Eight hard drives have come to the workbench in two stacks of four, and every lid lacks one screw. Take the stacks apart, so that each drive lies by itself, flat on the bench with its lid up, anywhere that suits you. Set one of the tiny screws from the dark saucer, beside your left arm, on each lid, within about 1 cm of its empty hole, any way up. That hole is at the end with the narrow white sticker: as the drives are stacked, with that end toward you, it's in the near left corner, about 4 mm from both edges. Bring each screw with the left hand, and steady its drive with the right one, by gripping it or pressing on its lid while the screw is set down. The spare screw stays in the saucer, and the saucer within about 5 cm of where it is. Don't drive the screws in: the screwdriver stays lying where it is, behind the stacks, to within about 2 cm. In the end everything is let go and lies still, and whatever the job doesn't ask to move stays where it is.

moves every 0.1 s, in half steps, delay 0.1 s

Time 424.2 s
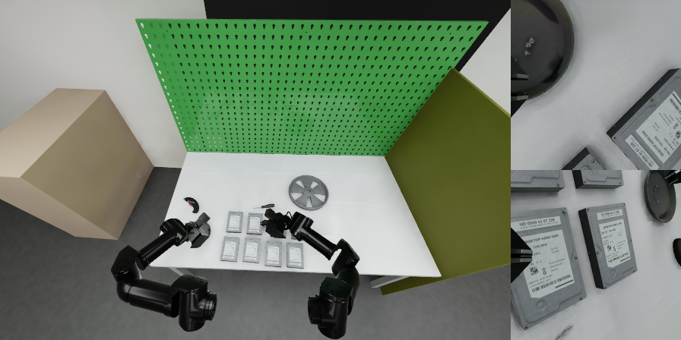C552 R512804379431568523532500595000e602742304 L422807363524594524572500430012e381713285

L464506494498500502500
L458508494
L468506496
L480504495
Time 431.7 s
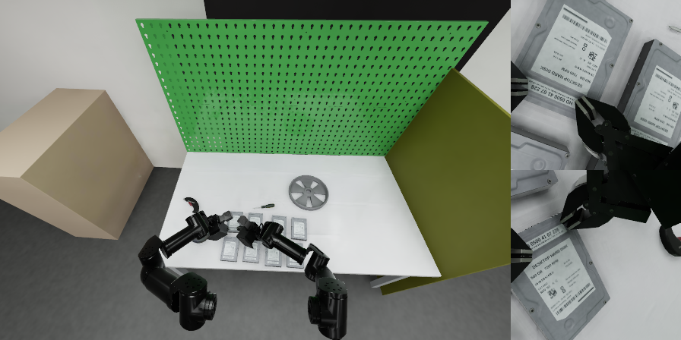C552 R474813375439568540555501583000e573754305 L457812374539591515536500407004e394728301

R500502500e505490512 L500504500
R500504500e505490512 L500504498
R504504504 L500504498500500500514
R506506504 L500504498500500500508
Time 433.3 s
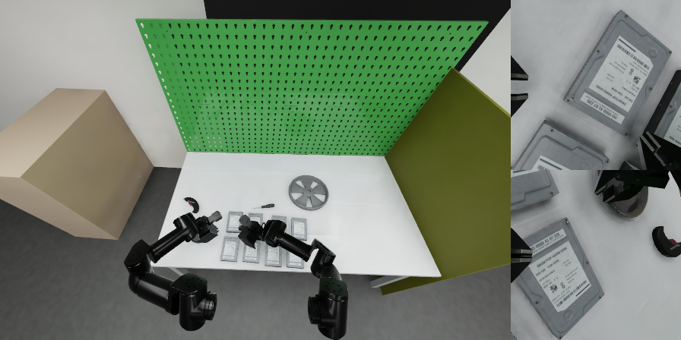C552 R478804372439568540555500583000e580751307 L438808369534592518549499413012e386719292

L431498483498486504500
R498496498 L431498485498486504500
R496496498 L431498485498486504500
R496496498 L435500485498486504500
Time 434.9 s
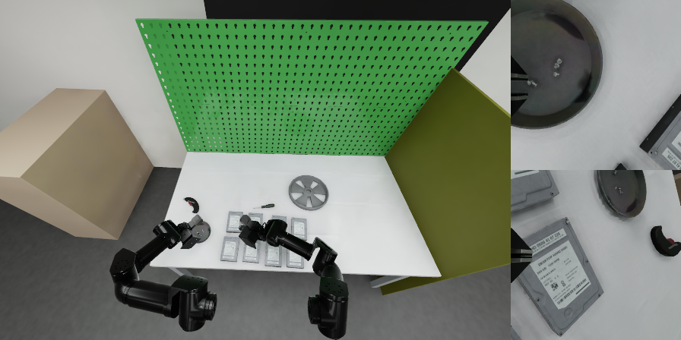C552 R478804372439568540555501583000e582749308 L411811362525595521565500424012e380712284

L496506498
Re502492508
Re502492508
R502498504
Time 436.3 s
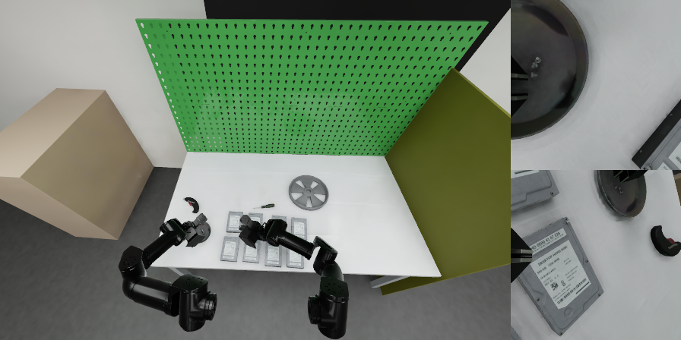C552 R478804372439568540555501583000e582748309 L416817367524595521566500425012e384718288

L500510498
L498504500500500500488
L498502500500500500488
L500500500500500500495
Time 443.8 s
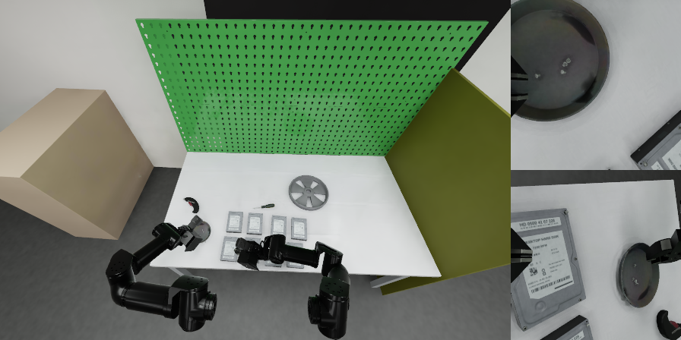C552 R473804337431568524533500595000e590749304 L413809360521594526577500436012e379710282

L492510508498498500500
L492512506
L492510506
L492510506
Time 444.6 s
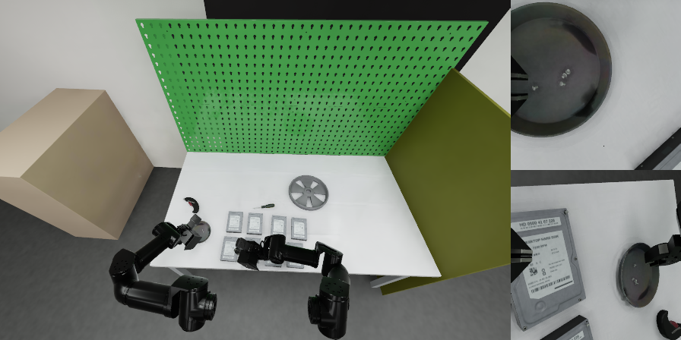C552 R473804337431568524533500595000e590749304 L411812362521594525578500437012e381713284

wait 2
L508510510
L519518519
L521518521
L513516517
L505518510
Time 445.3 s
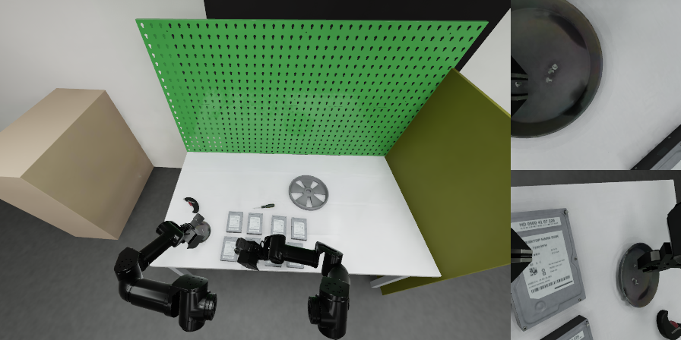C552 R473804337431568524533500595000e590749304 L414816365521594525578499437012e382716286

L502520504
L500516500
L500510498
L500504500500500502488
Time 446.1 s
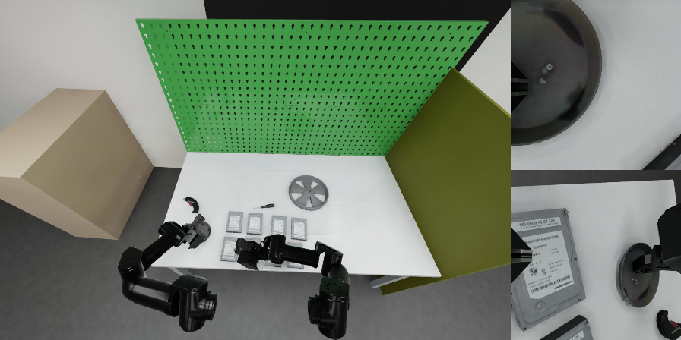C552 R473804337431568524533500595000e591749304 L414819366521595525578500437004e383718287

L500492500
R508500500 L504470498
R514500501 L508450496
R524504501 L524444493
R528506501 L539450484504502500497
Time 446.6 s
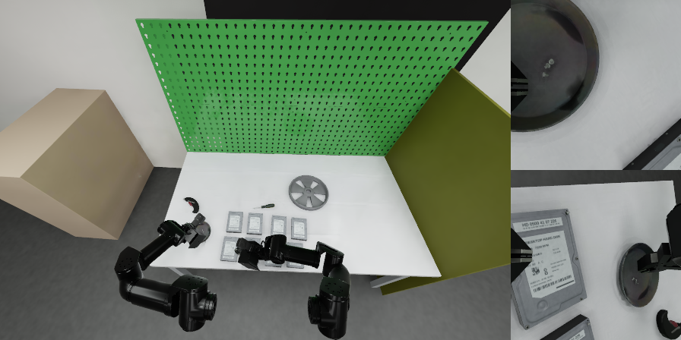C552 R475804337430568524533500595000e593749304 L417812364520595525578499438004e382715286

R530506500 L555468475504506498497
R532508498 L559482471504506498497
R532508498 L560494465
R532508498 L560498465500504498497
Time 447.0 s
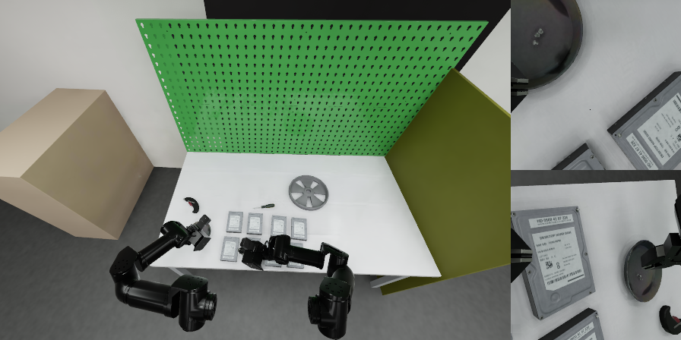C552 R480804337430567524533500595000e597747302 L429808359522594527576500435004e381712284

R530508498 L560498465500506498497
R530508498 L564500465502506498497
R532508498 L566500463502506496497
R532508496 L566502463500506496497
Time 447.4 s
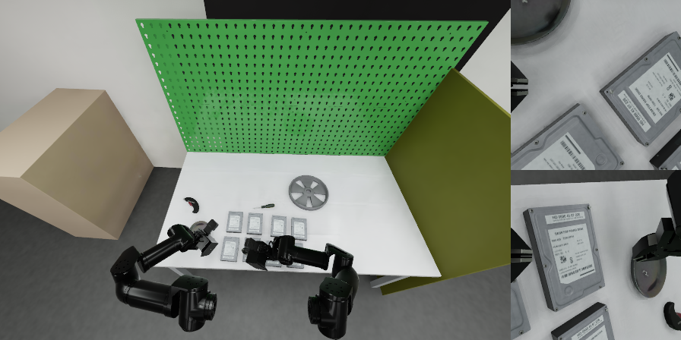C552 R486805337430567524533500595000e602746301 L441807352524593527574500433004e381714284

R532508496 L564500465502506498497
R532510496 L566500463502506498497
R532510498 L566500463500504496497
R532510496 L566500463500504496497
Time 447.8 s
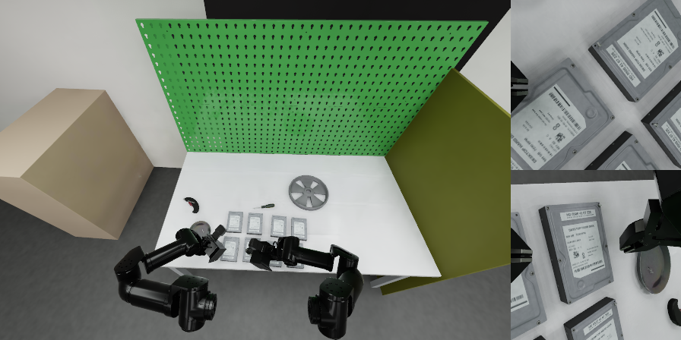C552 R491805337430567524533500595000e606744299 L453807345526592528572500431004e382717285

R532508496 L564500463500506498497
R532510496 L566502463500506498497
R530514496 L566500465502506496497
R530516496 L566500463500506496497
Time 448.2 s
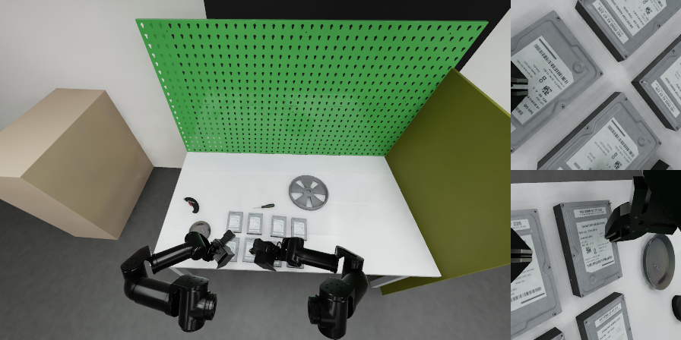C552 R496806337430567524533500594000e610742297 L466807339528592528570501428004e385723288

R528520497 L564500461500504496497e520544505
R524520497 L562500465502504496497e522544503
R516516497 L541500476
R512514495 L533502480500504498497
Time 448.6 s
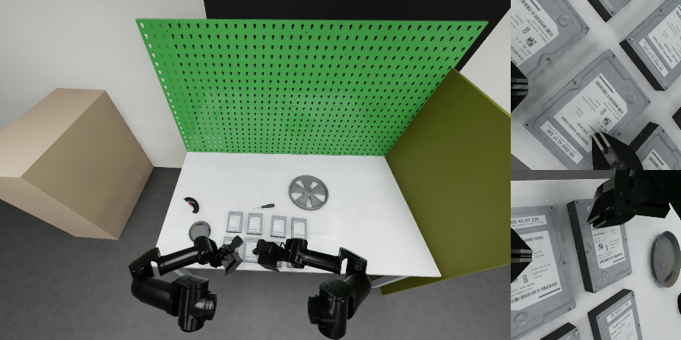C552 R500809337430567524533500594000e612741295 L477807332531591528568500427004e389730289

R510514497 L531506482
R510514495 L535506480
R508512498 L527504483
R506510496 L515502489
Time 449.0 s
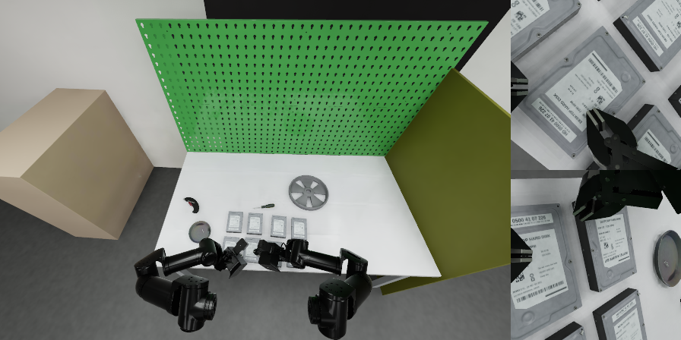C552 R501810337430567524533500594000e613741294 L483808330531591528567500426004e391734290

R506510496 L510506492500502498497
R506508496 L510510494
R506508498 L512512491
R506508498 L510512494
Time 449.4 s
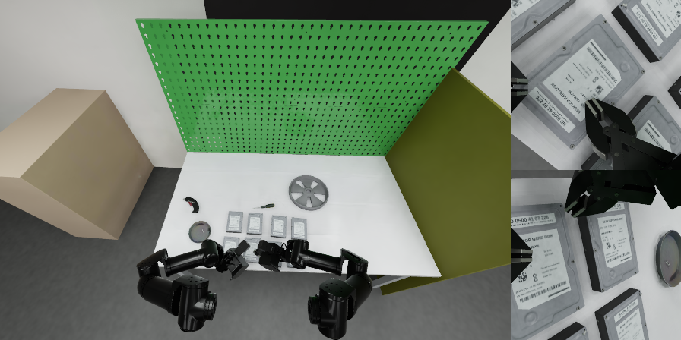C552 R502811337430567524533500594000e613741294 L485810328532591528566500425004e392736290

R506510498 L508512496
R506510496 L508510496
R504508496 L506506498
R502506496
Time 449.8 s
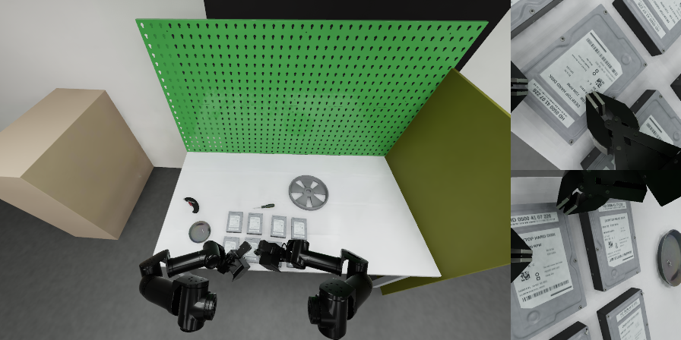C552 R502811337430567524533500594000e613741294 L486812327532591528566500425004e393737290

R502506498
R502504498
R502504496
R502504496
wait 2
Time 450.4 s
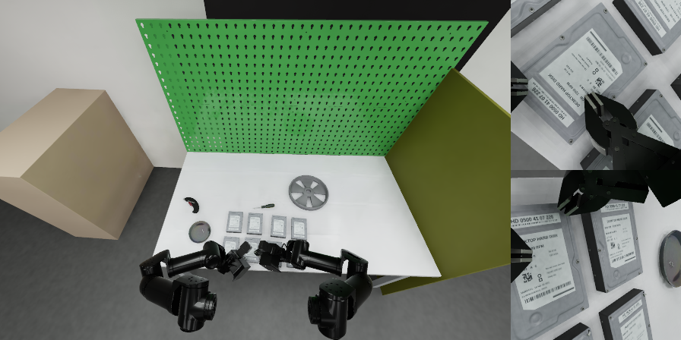C552 R502812337431568524533500595000e613741294 L486812327532591528566500425004e394738290

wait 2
R498502506 L500502506
R497504510 L499504512
R494502508 L498504508
R496500506 L500504504
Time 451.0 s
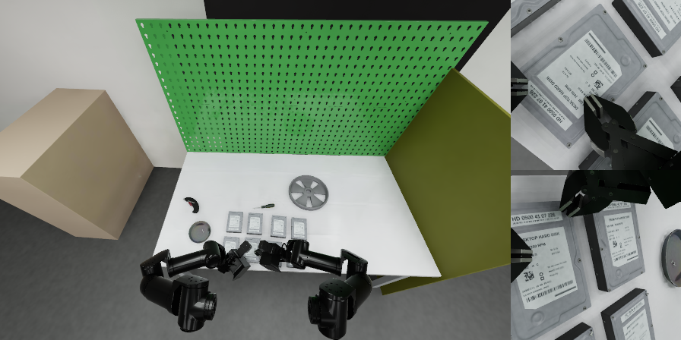C552 R502813337431568524533500595000e613742294 L486812329532591528567500425004e394738290

R498502504
R498502504 L500502500
R498502502 L500502500
R498504502 L500504500
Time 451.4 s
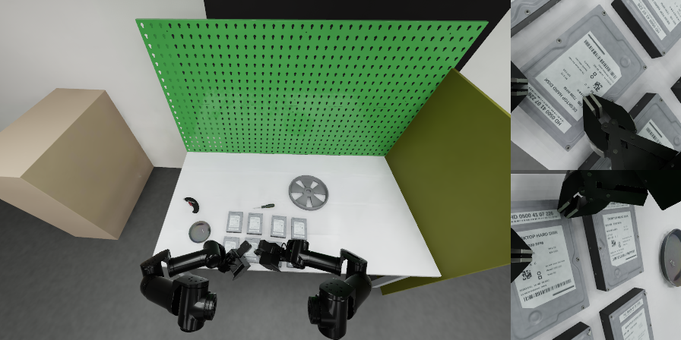C552 R502813338430568524533500595000e612742294 L486813329532591528566500425004e394738290

R500506502 L500502498500502500514
R500506502 L500502498500502500508
R500506500 L500500498500502500505
R500506500
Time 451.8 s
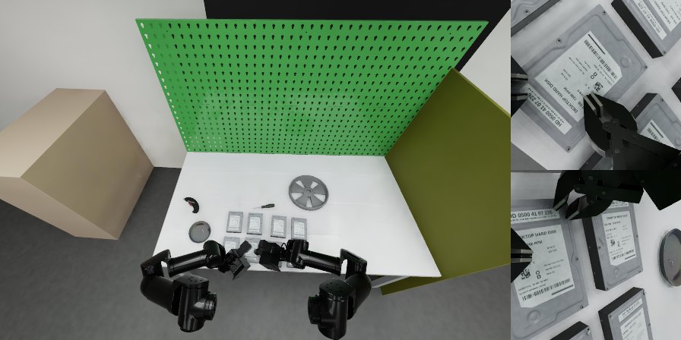C552 R502813338430567524532500595000e612742294 L486813329532590528566500425011e394738290

R500506500 L500492498
R500506500 L500484498
R500506500 L481476513500492500500
R500506500 L461472526500484500500
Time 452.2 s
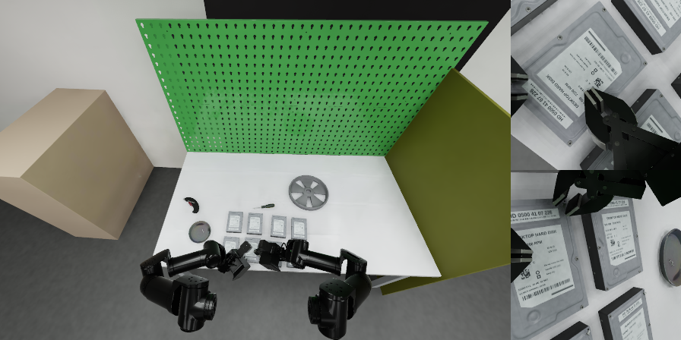C552 R502813338430567524532500595000e613742294 L485811329532591527567499426011e393736290

R506484498 L444476537500478502500
R512462495 L440482537498474502500
R522450497 L436490537498474502500
R532454500 L434498537498474502500
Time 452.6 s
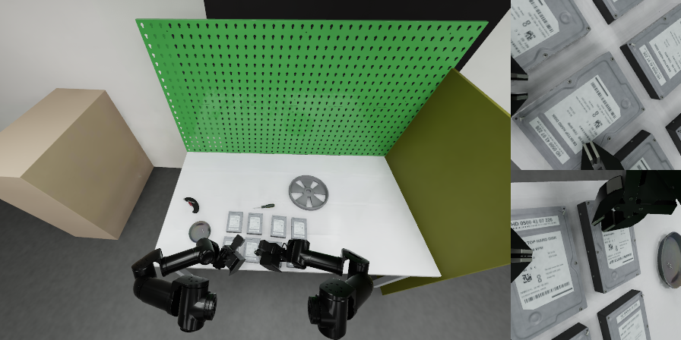C552 R504807336430568523532501595000e615740293 L474807336527591531579498438011e388730288

R524476501 L432502537498474502500
R512490503 L434500537498474502500
R502496502 L434500537498474502500
R500496504 L434500537498472502500
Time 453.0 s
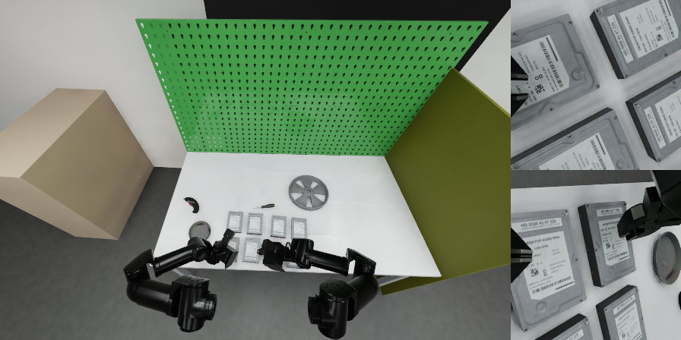C552 R507805336431568524532500595000e618737292 L462807343520592533589497454011e385725285

R500498504 L432500537498472504500
R500498504 L434500537498474504500
L434498537498474502500
L432498537498474502500
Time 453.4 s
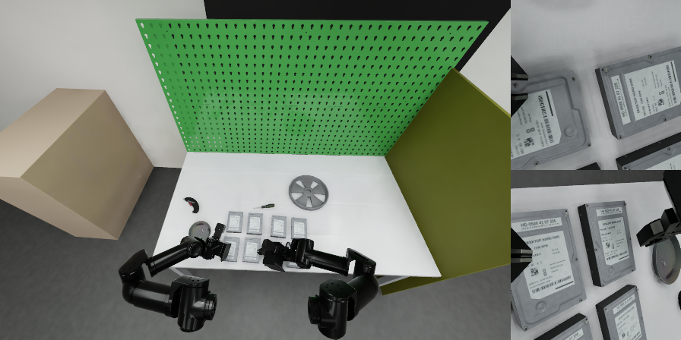C552 R507804336431568524533500595000e618737292 L449808349513593534596498472011e383721284

L432498537500474502500
L434498537500474502500
L434498535498474502500
L434498537498474502500
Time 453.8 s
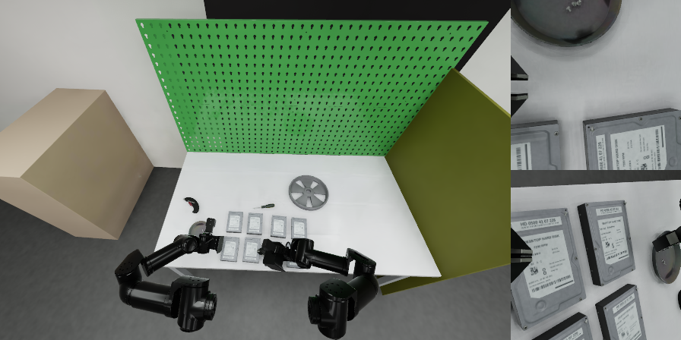C552 R507804336431568524533500595000e618737292 L437808356506594534599498490011e382718283

L434496539498472502500
L438496537498474502500
L459496526500484502500
L469500522502488502500
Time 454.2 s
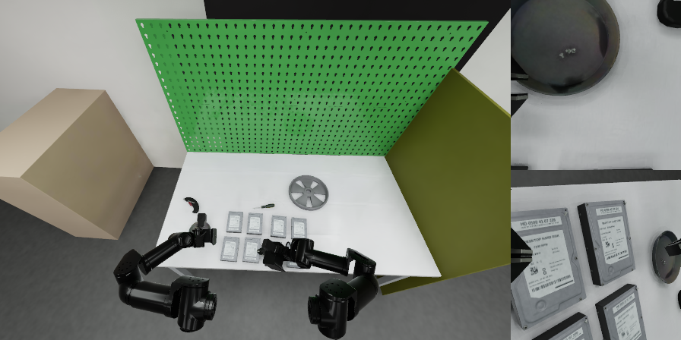C552 R507804336431568524533500595000e618737292 L425808362499594533600499506011e382718283

L471504519500488500500
L469504520500486500500
L475502519500488500500
L487500513
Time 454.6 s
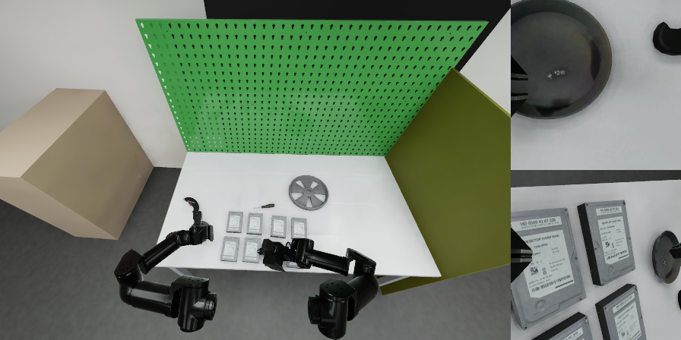C552 R507804336431568524533500595000e618737292 L420809365496595532599500515011e382718284

L490502508
L492506506500496500500
L490508508e504516500
L492510508500496500500
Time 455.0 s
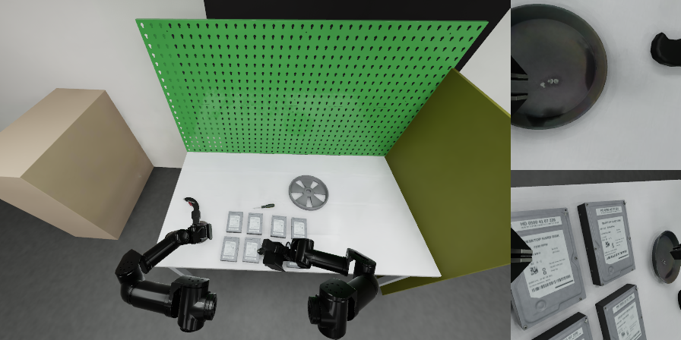C552 R507804336431568524533500595000e618737292 L418810367495594532599500517011e383720284

L490512505
L492510504500496500500
L496504504
hold
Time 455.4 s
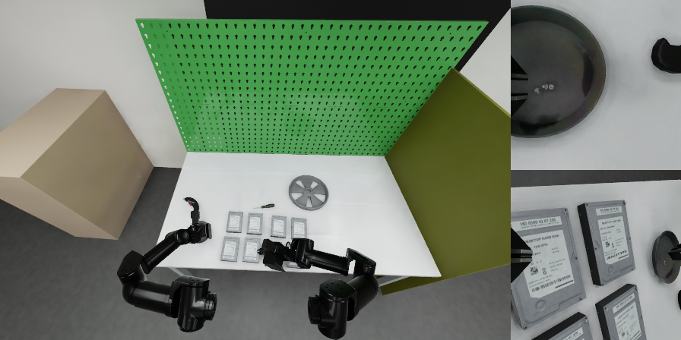C552 R507804336431568524533500595000e618737292 L416812367494595532598500519011e383722284

hold
hold
L495504524
L490512547
L491512553
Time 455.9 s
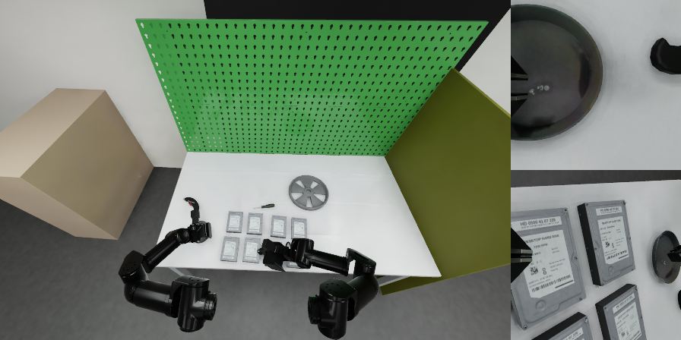C552 R507804336431568524533500595000e618737292 L415814371494595531598500519011e385724286

L492512546
L495518526
L501522512
L502518502
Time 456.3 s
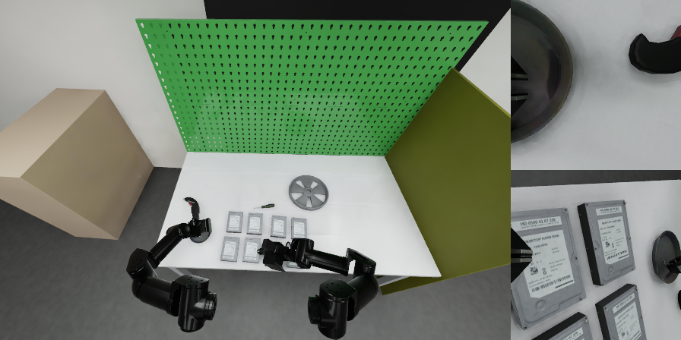C552 R507804336431568524533500595000e618737292 L414817377494594532598500520011e388728290

L502510500
L500504500500500500488
L500502500500500500488
L500502500500500500495
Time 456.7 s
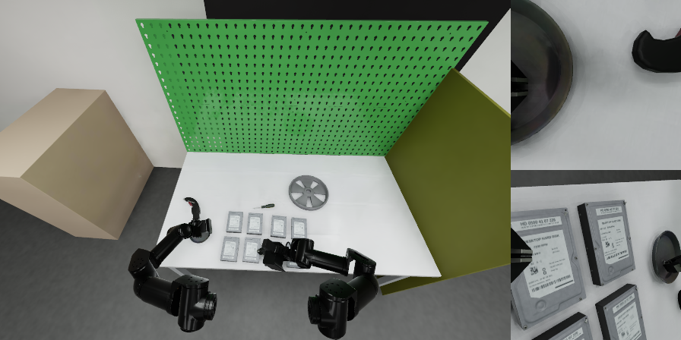C552 R507804336431568524533500595000e618737292 L414819377494594532598500520003e389729290

hold
L500498500
L500494500
L503476486
L505460474
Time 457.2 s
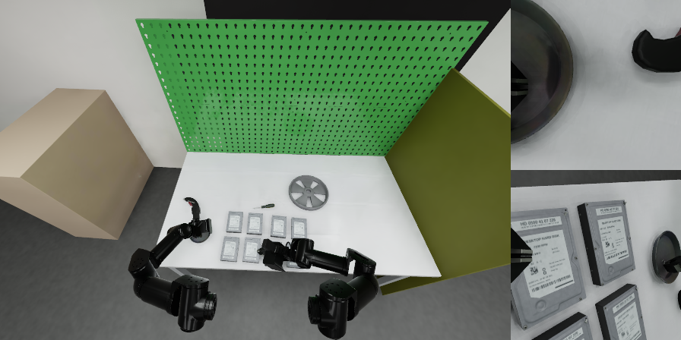C552 R507804336431568524533500595000e618737292 L415817376494595532598500520003e388728289

L504456464
L506460458
L502478470
L499492488
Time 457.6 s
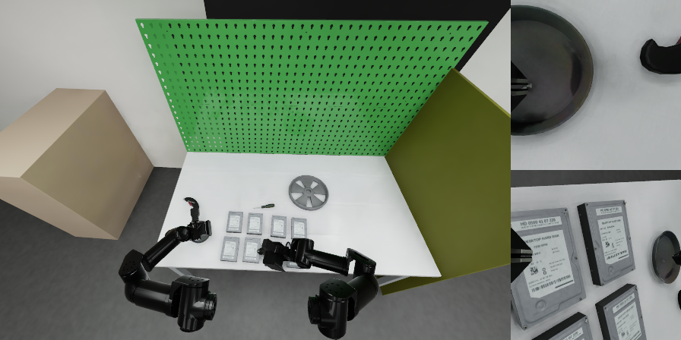C552 R507804336431568524533500595000e618737292 L416810369494594532598500520003e384722285

hold
hold
L496498502
L496498502
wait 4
R504500500 L521494489500508500497
R510500497 L545486480500514500497
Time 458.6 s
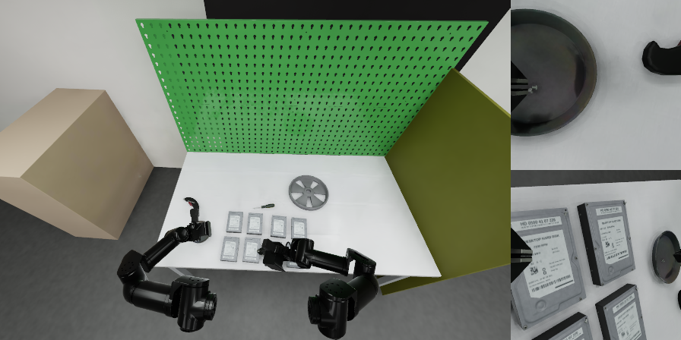C552 R507804336430568524533500595000e618736292 L417809369494594532598500518003e383721285

R516502497 L563490471502518498497
R520504495 L566494469502520498497
R522504493 L568500464500520500497
R524506491 L570502466500520500497
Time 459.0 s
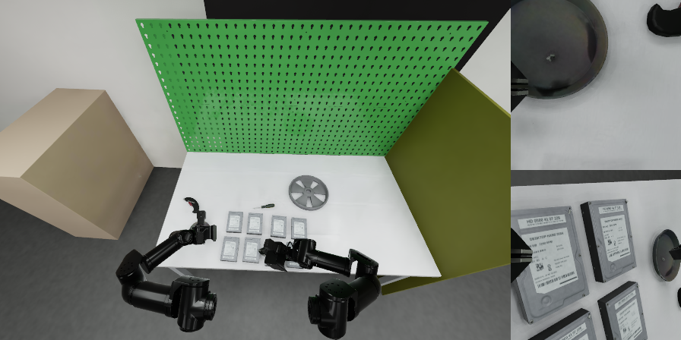C552 R510804336430568524533500594000e620735291 L429807364498594534600500505003e383721284

R524506493 L574504464500520498497
R526506493 L572504464500520498497
R524506493 L572504464502520498497
R524506491 L572504466502520498497
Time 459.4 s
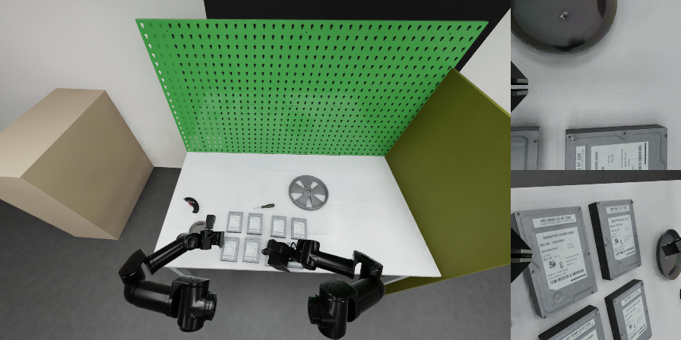C552 R514804336430568524533500594000e623733288 L443807358503593536600500492003e384724284

R524506491 L574504464500520498497
R526506491 L574502464500520498497
R526508491 L574500466502520498497
R524508491 L572500468502520498497
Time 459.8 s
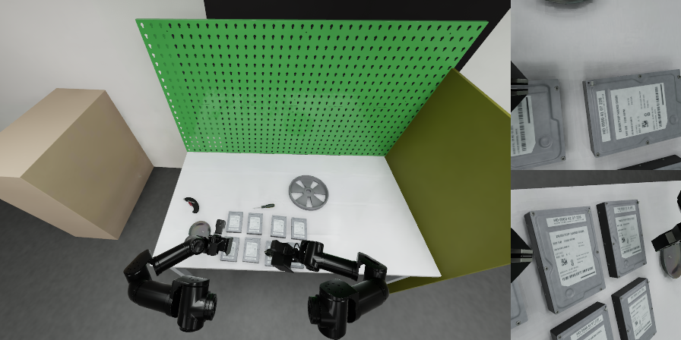C552 R519805335430567524533500594000e625731286 L456807351508593536598500478003e387729286

R524506493 L572500466500520498497
R524506493 L572500466500520498497
R524506493 L574500468502520496497
R524506491 L574500468502520498497
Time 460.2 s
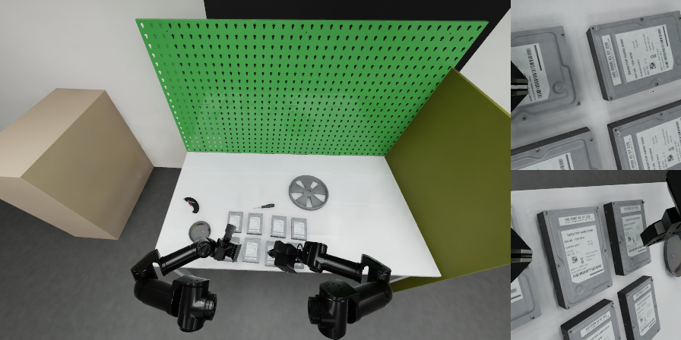C552 R523805334430567524533500595000e628729284 L470807345514593535594499465003e391735288

R526506491 L572500466502520498497
R526508491 L574498466502520498497e534542508
R526508493 L572498466500520498497e536542508
R526508493 L574498466500518496497
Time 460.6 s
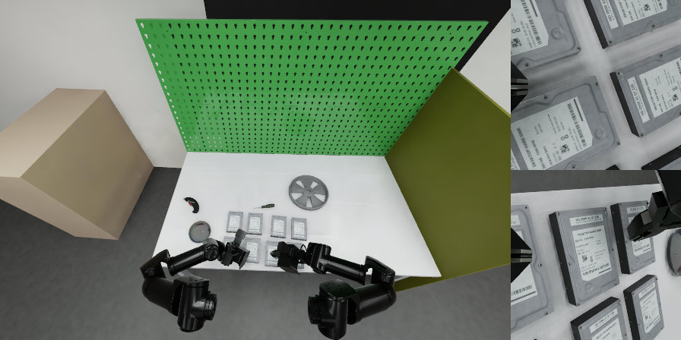C552 R527806333430567524533500595000e630727281 L484807339519592533588499452003e397742290

R524510493 L572498468502518498497
R524514491 L574500466502520498497
R522516491 L572498466502520498497
R522518491 L570500468502520498497
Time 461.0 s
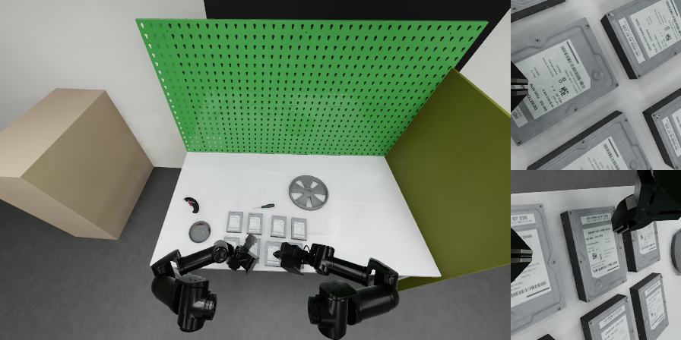C552 R531807333430567524533500595000e631726279 L497807333524592532581499441003e405748293

R518518493 L572500468502520498497
R516518493 L567498471502518498497
R510512494 L545498480500512498497
R508510494 L535502484500510500497
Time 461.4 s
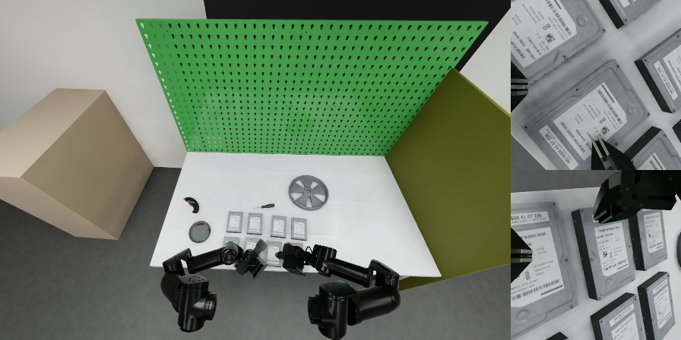C552 R534810332430568524533500594000e631725278 L509807327529591530573499432003e413753296

R506508494 L535506484502510500497
R506510494 L537504482502510500497
R504510494 L531504482500510500497
R504506494 L520502491
